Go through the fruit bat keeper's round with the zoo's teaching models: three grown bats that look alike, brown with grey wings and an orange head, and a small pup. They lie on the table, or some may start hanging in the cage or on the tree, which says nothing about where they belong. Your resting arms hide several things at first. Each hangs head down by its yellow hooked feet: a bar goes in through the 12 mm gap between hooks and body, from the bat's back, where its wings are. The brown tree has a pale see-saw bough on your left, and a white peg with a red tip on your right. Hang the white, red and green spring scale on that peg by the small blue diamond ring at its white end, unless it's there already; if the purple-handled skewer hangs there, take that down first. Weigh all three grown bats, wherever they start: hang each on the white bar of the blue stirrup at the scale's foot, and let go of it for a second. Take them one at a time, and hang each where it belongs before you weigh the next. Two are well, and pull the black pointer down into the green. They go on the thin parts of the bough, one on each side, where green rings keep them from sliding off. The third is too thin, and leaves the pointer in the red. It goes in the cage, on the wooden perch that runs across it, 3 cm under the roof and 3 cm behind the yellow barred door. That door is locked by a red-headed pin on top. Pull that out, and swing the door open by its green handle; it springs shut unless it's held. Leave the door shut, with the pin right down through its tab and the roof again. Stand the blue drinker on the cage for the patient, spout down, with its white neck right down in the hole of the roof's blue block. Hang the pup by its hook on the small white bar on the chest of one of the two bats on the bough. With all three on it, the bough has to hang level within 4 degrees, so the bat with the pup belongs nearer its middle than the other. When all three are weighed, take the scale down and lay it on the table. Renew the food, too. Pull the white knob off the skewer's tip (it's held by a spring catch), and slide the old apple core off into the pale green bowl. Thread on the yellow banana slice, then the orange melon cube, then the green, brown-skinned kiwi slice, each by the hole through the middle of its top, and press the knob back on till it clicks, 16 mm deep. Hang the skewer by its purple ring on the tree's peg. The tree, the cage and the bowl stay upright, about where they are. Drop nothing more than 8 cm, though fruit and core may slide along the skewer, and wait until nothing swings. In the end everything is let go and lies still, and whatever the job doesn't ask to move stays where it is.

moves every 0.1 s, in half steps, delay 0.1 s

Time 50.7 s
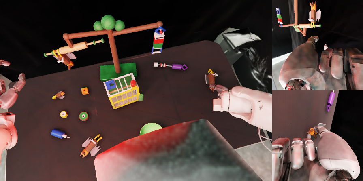C569 R594692330453569555423437514021e637601251 L401622316533538586430448549041e398596187

hold
R499498502502498501526
R499498502502498501526
R500500500500500500520
hold
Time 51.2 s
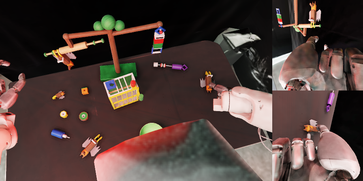C569 R594692330453569555423437513041e637601250 L401622316533538586430448549041e398596187

hold
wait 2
R506480493
R512458487
R514456487
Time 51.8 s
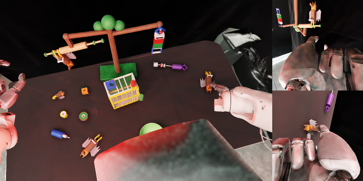C569 R595687328453569555423437512041e639597249 L401622316533538586430448549041e398596187

R514460487
R505476505505482495500
R495492524512464489500
R488500536519440476500
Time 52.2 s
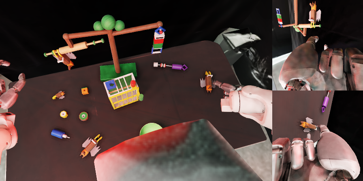C569 R595683330448568552420440499041e640594247 L401622316533538586430448549041e398596187

R481502546526420468500
R482502543526416460500
R483500537527416456500
R485502531526416451500
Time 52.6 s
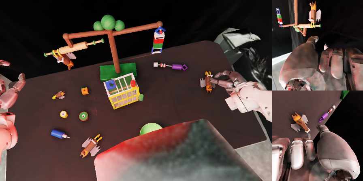C569 R591683340445579528431476432041e639597249 L401622316533538586430448549041e398596187

R489502526527416449500
R490502522526416451500
R491504518526418451500
R492504512524418451500
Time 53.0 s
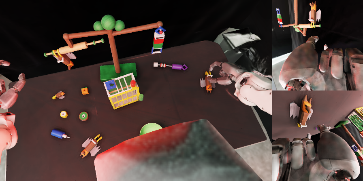C569 R589683344462591517477508403041e637599252 L401622316533538586430448549041e398596187

R493504509524416451500
R496504505524414453500
R499506502522414452500
R502508499519412454500e482500532
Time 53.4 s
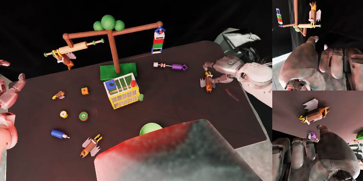C569 R589685345488598517547521414041e634601256 L401622316533538586430448549041e398596187

R502510492514412456500e479496538
R504506495512422464500
R504510493508430471500
R504508495504452480500
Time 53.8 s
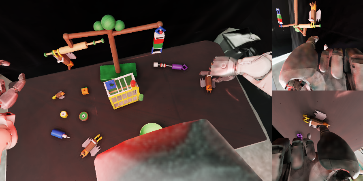C569 R591688342504597523591506459041e631600263 L401622316533538586430448549042e398596187

R501504498501470488500
R501500502502480492500
R501498504504488495500
R500500500501494498500
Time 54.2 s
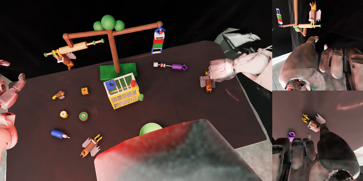C569 R591689342507596525597500475041e628597268 L401622316533538586430448549042e398596187

hold
hold
hold
hold
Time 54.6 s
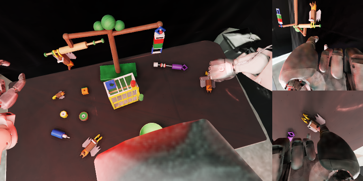C569 R591689342507597525597500476041e627596268 L401622316533538586430448549042e398596187

hold
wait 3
R508516500500502500500
R515532500502504501500
R513536499
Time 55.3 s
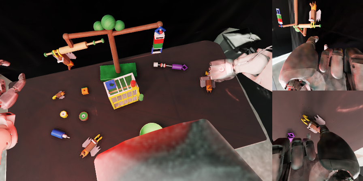C569 R593692342507596526597500474041e626597269 L401622316533538586430448549042e398596187

R509534498e482500520
R502528499e481494522
R499518504
R499510502500502500460
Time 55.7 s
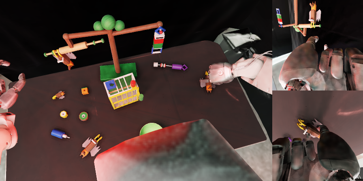C569 R594698342507596526597500474041e624598272 L401622316533538586430448549042e398596187

R500504500498502499460
R500502500500500500480
R501502498500500500480
R501502498500500500480
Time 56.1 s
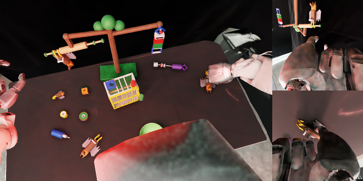C569 R594698342507596525596500473023e624597272 L401622316533538586430448549042e398596187

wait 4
R501478498
R501456498
R496448505500510506490
R490452506499518510490e513468489
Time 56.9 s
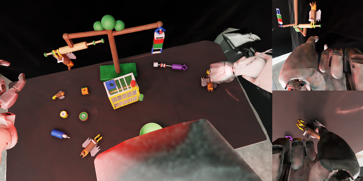C569 R593691342506597525596501471023e626595270 L401622316533538586430448549042e398596187

R470458504490542526490e512474489
R450460509486564544490
R446470501475572551490
R442472498467576557490
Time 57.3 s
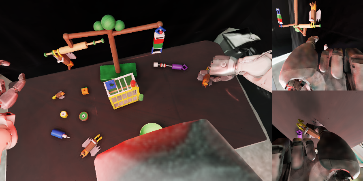C569 R582683342481597512565522427023e630592266 L401622316533538586430448549042e398596187

R443472496460572559490
R445474495454568560490
R445476495450564561490
R446476493447562564490
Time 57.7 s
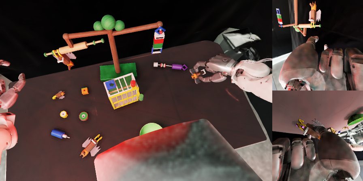C569 R570677341445584500517511402023e631594263 L401622316533538586430448549042e398596187

R448476494445558563490
R450478492440554564490
R451478490438548564490
R451478490438544564490
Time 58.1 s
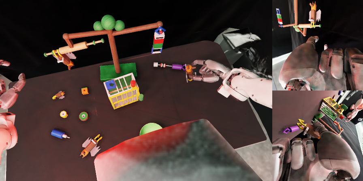C569 R558671339409541502480458411023e632597262 L401622316533538586430448549042e398596187

R450478492437542567490
R453478491435540569490
R453478489434536571490
R455480491434532571490
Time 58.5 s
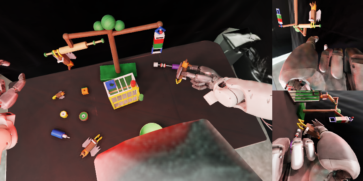C569 R549667338402499519490418444023e631600263 L401622316533538586430448549042e398596187

R455480491434528573490
R455478489436526573490
R455478489435524575490
R457480490435522575490
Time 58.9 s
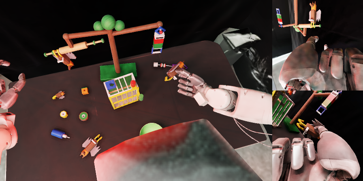C569 R539662336421464549535407488023e629604264 L401622316533538586430448549042e398596187

R459480490436520578490
R459480490440518581490
R460480493442516581490
R460480493442514581490
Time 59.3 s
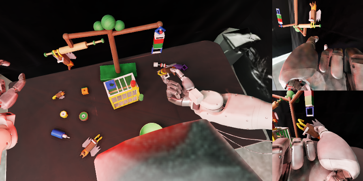C569 R530657334461457582587454518023e624612265 L401622316533538586430448549042e398596187

R464480496448512581490
R466482501453512578490
R473488509465508557490
R479490517478506542490
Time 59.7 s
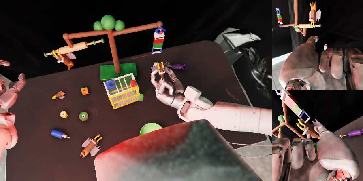C569 R524653336486472595598507516023e620618266 L401622316533538586430448549042e398596187

R487494525490504522490
R491498531
R496498520
R497496503
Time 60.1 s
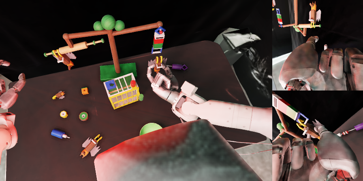C569 R523653340489474596598513515023e617621267 L401622316533538586430448549042e398596187

hold
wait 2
R494498513500504500490
R487500525499508502490
R489500524501506502490
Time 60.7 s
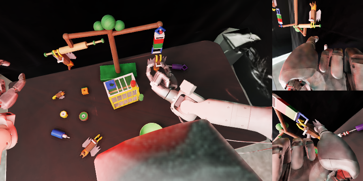C569 R521653343492474596598514512023e616622268 L401622316533538586430448549042e398596187

R494498521
R498498520
R498498520
R498504514
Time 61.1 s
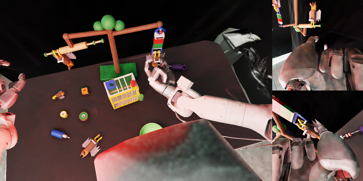C569 R521653348493473596598514511023e613623270 L401622316533538586430448549042e398596187

R498508508
R499514502
R500518500
R498524499
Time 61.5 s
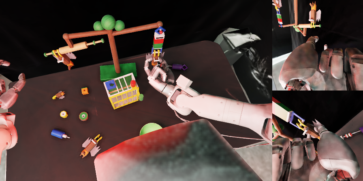C569 R521656348493473596598514511023e611625270 L401622316533538586430448549042e398596187

R498530499
R499528498
R499524498e493522488
R500512500e497516489
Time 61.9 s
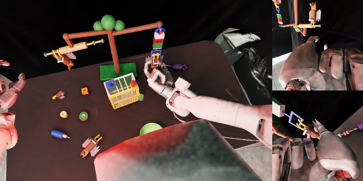C569 R520661348493473596598514511023e609627269 L401622316533538586430448549042e398596187

R501506498
hold
hold
R500500500500500500524
R500500500500500500524
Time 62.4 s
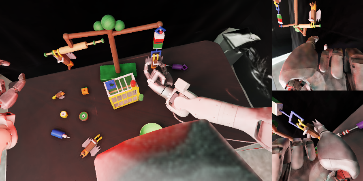C569 R520662348493473596598514511023e609629268 L401622316533538586430448549042e398596187

R500500500500500500519
hold
hold
hold
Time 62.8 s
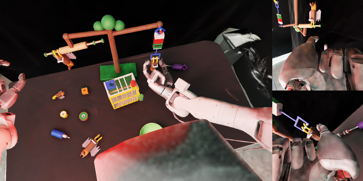C569 R520662348493473596598514511041e609629268 L401622316533538586430448549042e398596187

hold
R500506477
R502512455
R505516454
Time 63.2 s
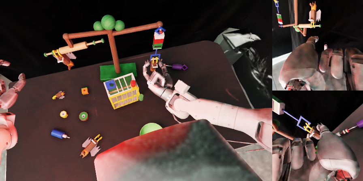C569 R520663343493473596598514511041e610629267 L401622316533538586430448549042e398596187

R506514458
R505510476
R504504495
hold
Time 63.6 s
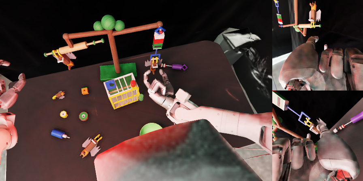C569 R521665338493473596598514511041e612629265 L401622316533538586430448549042e398596187

hold
hold
hold
hold
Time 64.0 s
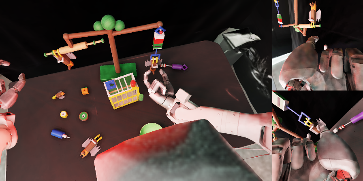C569 R521665338493473596598514511041e612629265 L401622316533538586430448549042e398596187

hold
hold
hold
hold
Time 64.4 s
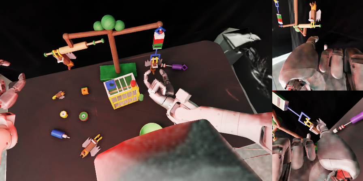C569 R521665338493473596598514511041e612629265 L401622316533538586430448549042e398596187

hold
hold
hold
R499506510486500492500
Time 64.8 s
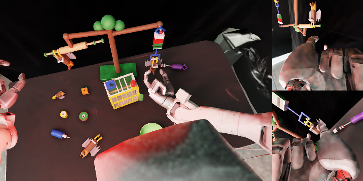C569 R521665338493473596598514511041e613628265 L401622316533538586430448549042e398596187

R497510518472498482500
R498510520467498478500
R500510523465498478500
R498504529482498489500
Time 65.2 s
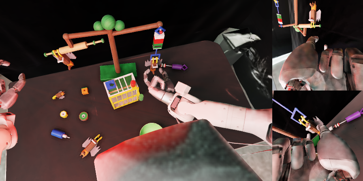C569 R521668342490499599599501510041e614624267 L401622316533538586430448549042e398596187

R497498532
R495500526
R493498523
R497498512
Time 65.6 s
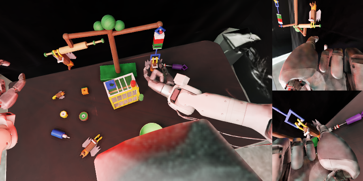C569 R520668348490500599599500510041e613623269 L401622316533538586430448549042e398596187

hold
R498500499500500500460
R498500499500500500460
R498500499500500500482
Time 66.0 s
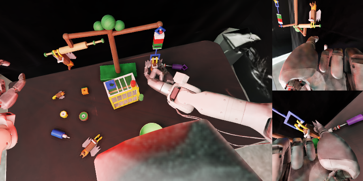C569 R520667349490500599599500510020e613623270 L401622316533538586430448549042e398596187

R500500500500500500483
R500500500500500500483
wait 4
R498482499499500502490
R498464501499500504490
R499454504501498504490
R499452502500498506490
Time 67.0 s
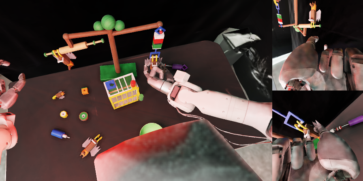C569 R519661349489500599599503511020e614621270 L401622316533538586430448549042e398596187

R499458502
R499464502
R501476496
R502486492e507504490
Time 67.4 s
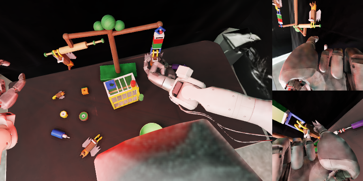C569 R519653349488500599599505512020e616619269 L401622316533538586430448549042e398596187

R503494482e508508486
R503502474
R504502470
R505500466
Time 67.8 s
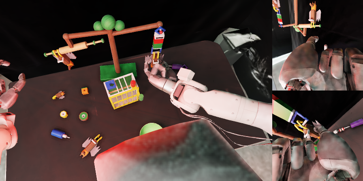C569 R520653344488500599599505512020e618619267 L401622316533538586430448549042e398596187

R495486467498502508490
R482472468496506513490
R452450472493508519490
R426430475487508523490
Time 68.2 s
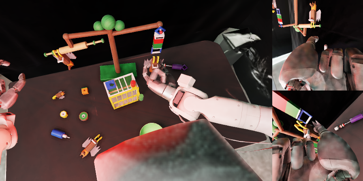C569 R515647337493503600599514507020e616621268 L401622316533538586430448549042e398596187

R400436478492502508490
R384450477498496493490e409534543
R377460480504492478490e395520549
R374468481507492469490
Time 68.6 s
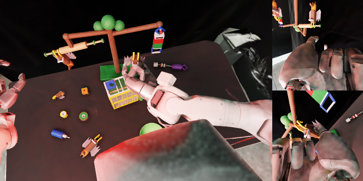C569 R492636333492506599599510507020e600625276 L401622316533538586430448549042e398596187

R387472489510490465490
R401478497512490464490
R433484510511494474490e431450539
R456488517508496486490e458450530
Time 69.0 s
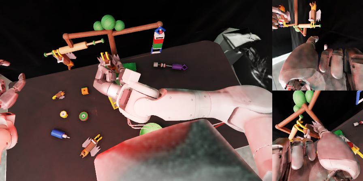C569 R472633332487502599598485513020e581621285 L401622316533538586430448549042e398596187

R480492528504498493490
R492496529
R499498518
R497498503e498486506
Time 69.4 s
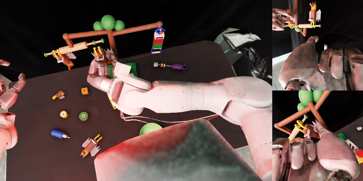C569 R470632337487501599597481513020e577615288 L401622316533538586430448549042e398596187

Re498488506
hold
hold
hold
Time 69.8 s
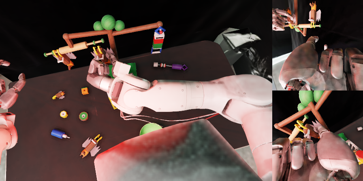C569 R469632337486500599597481513020e577614289 L401622316533538586430448549042e398596187

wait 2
R500498515
R498498530499498502490
R498498529
R498498522
R496498520e494486507
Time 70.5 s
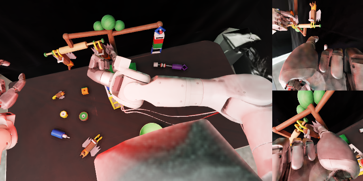C569 R469631343486500599597482514020e577613289 L401622316533538586430448549042e398596187

R498500520e494486507
R500504515
R502512507
R499518502499500504490
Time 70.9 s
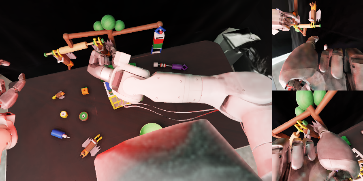C569 R469632346485500599597482514020e576613289 L401622316533538586430448549042e398596187

R499520502499500510490
R496522499499500518490
R494526498497500524490
R492528500497500526490
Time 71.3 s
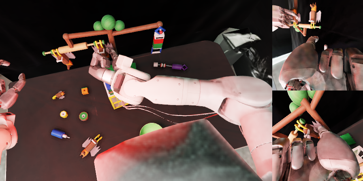C569 R468638346485499599599498515020e576619287 L401622316533538586430448549042e398596187

R490526499497502526490
R488526499495502526490e489550472
R488524499495500526490e488550470
R488524497496500522490
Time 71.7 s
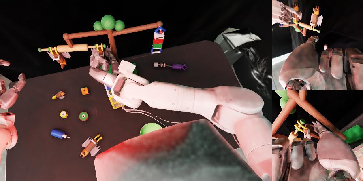C569 R465642346486499599598515514020e574626283 L401622316533538586430448549042e398596187

R488520497498500520490
R492512498499500512490
R498506499
hold
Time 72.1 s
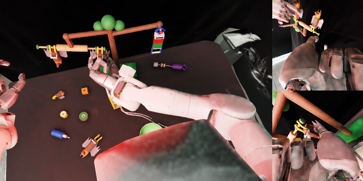C569 R464644346486499599596524514020e572630280 L401622316533538586430448549042e398596187

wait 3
R500500500500500500527
R500500500500500500527
R500500500500500500519
hold
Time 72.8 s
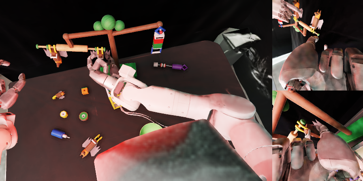C569 R464644346486499599596524514041e572630280 L401622316533538586430448549042e398596187

hold
hold
hold
R504500480
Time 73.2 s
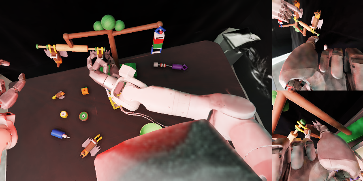C569 R464644346486499599596524514041e573630280 L401622316533538586430448549042e398596187

R507500460
R508504448
R509504444
R496498432511484491500
